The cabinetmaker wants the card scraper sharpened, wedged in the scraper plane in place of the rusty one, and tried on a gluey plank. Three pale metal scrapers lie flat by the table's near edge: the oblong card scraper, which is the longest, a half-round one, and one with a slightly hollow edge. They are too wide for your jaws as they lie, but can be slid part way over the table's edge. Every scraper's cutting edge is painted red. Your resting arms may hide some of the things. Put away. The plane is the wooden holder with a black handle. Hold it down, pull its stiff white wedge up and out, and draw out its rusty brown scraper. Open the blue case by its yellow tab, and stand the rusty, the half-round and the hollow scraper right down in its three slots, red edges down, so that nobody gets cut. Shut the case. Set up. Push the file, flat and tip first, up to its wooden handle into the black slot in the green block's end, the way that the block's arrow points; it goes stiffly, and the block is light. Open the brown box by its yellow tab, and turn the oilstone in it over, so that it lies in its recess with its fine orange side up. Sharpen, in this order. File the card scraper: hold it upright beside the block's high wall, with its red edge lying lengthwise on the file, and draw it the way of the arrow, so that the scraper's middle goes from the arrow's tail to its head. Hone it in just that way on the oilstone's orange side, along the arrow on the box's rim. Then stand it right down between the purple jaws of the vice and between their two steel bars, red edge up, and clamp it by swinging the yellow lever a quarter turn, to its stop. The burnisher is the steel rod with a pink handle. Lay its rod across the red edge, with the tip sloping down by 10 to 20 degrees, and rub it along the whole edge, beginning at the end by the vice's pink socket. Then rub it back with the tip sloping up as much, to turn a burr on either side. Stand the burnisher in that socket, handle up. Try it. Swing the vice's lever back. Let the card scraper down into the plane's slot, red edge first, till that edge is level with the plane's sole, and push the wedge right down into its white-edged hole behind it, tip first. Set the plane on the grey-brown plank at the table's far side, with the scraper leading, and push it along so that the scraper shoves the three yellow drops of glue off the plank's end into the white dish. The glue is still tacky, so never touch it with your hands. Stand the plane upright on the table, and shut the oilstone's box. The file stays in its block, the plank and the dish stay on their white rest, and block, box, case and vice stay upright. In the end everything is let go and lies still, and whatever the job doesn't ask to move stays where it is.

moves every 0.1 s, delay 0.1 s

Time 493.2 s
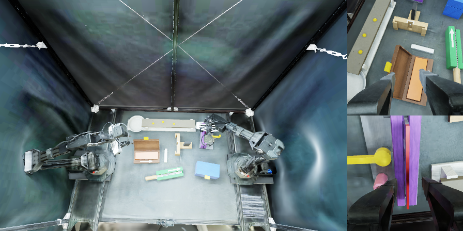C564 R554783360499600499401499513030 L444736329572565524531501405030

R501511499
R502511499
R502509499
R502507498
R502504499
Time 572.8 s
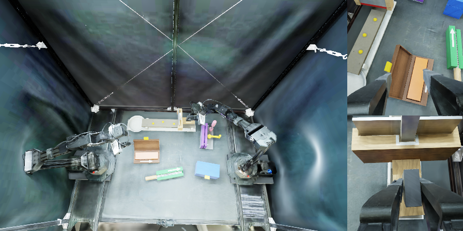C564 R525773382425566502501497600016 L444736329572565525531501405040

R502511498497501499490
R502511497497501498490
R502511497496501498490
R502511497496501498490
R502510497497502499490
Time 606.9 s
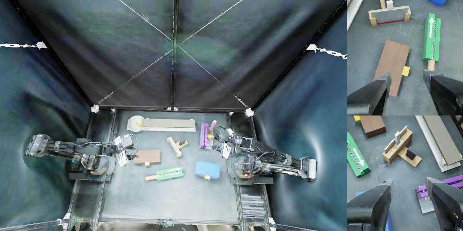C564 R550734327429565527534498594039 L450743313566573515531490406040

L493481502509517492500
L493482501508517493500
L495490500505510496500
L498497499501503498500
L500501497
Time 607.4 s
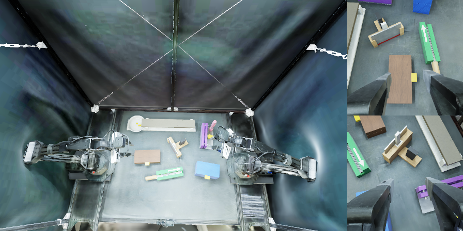C564 R550734327429565527534498594039 L447735314576565508509501400040

L500503497
L500503498
L499503498
L499503498
L499503498
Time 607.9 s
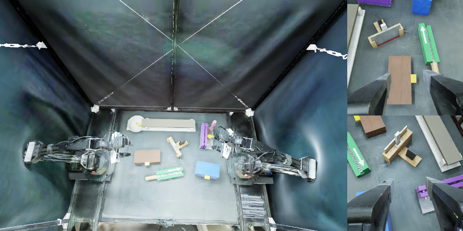C564 R550734327429565527534498594039 L447735314576564508509501400040

L500504498
L500504498
L499504499
L499504499
L500504498
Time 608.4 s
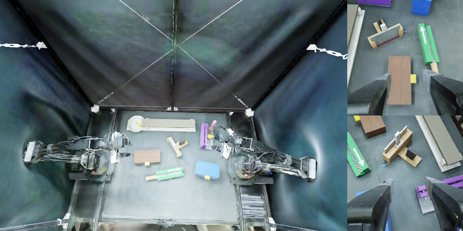C564 R550734327429565527534498594039 L447735314576564507509501400040

L499504499
L499504499
L499504499
L499504499
L499504499
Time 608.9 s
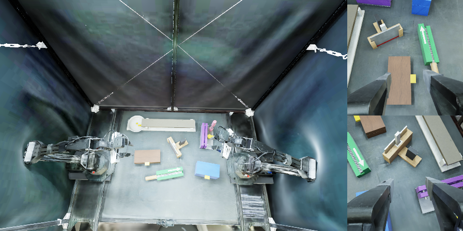C564 R550734327429565527534498594039 L447735314577564507509501400040

L500504499
L499504499
L499504499
L500504499
L499504499
L499504499
L500504499
done
